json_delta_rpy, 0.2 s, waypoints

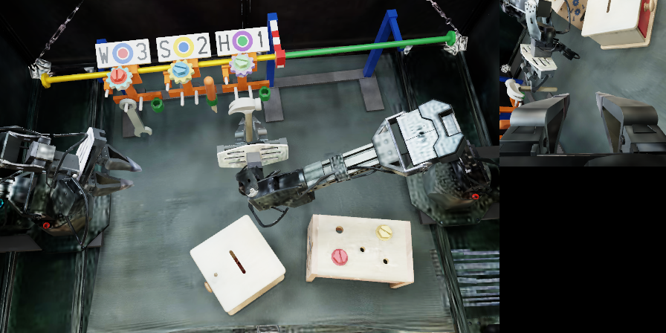R 141 12 158, 93 4 -36, 4 -100 0, 15. L -10 246 250, -6 -78 -63, -54 55 -63, 29. Camera -309 23 1003, 37 -1 -93, -6 -100 -2

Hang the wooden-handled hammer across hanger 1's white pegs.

{"right": {"position": {"x": 6.9, "y": 4.1, "z": 12.5}, "rotation": {"roll": 1.1, "pitch": -1.9, "yaw": 0.5}, "grip": 0.00}, "left": {"position": {"x": -1.8, "y": -2.6, "z": 2.5}, "rotation": {"roll": -0.3, "pitch": 0.2, "yaw": -0.3}}}
